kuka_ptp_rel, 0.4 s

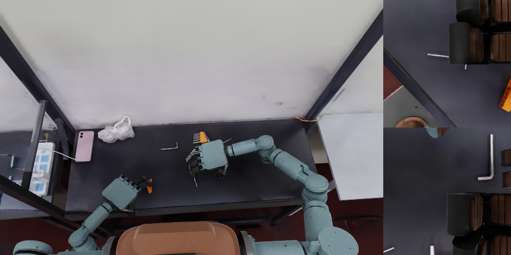R joints 152 -74 -7 44 -13 59 -122, 380 -124 60, 0 -21 -98, -31 -93 20, 75, tips -75 -64 115, -93 -150 119, -71 -164 116, -14 -82 62, 6 -92 54. L joints -70 -56 -52 119 -140 10 -50, 276 186 31, -17 5 -98, 94 -29 -18, 117, tips -80 58 118, -105 188 105, -82 202 100, -12 83 61, 8 92 53. Camera -28 -20 1284, 45 -3 -89, -5 -100 1

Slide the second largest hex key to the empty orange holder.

R: PTP_REL {A1 0.90, A2 -4.66, A3 -3.38, A4 -10.28, A5 2.57, A6 9.50, A7 -2.52}
R: GRIP(77.2)
R: SET_thumb({thumb_x -0.2, thumb_y 0.9, thumb_z 0.6})
L: GRIP(116.7)
